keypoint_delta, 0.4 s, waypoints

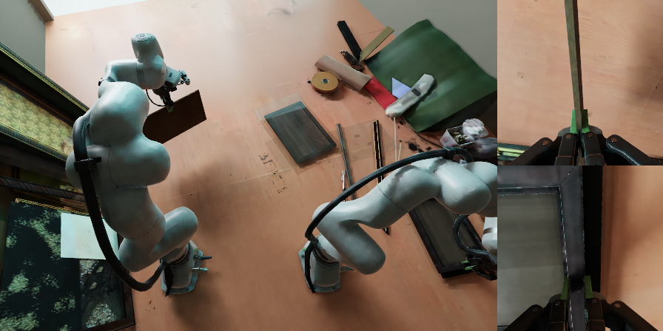R 960 1126 141, 0 100 0, 18 0 -98, 20. L -330 863 753, 0 100 0, 57 0 -82, 6. Camera 1168, 2 88 48, 100 -2 0

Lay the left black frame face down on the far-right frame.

R514488488503499480496499518 L500500500496500505503500494
